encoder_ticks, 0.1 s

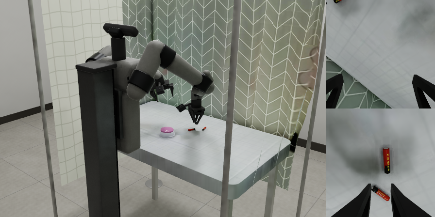R joints -51 19 -60 -70 -38 -18 -74, 500 -50 57, -1 -1 -100, 54 84 -1, 26. L joints -15 54 -18 -132 -40 -12 -83, 455 136 169, 28 -16 -95, -60 75 -30, 89. Camera -1063 -1126 824, 72 60 -34, 64 -77 0
1468,2270,1369,1254,1615,1844,1208,26,1876,2666,1845,548,1588,1914,1105,89

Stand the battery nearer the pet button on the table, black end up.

1470,2266,1370,1258,1611,1841,1211,26,1876,2666,1845,548,1588,1914,1105,89
